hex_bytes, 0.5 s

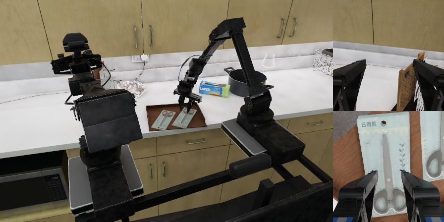R 100 683 1112, -17 98 -9, -88 -11 45, 32. L -327 281 823, -43 -5 90, 90 0 43, 65. Camera 747, 0 53 85, 100 0 0

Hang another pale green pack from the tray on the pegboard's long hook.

7E67EA86C89276177A7C9800800800800800800000
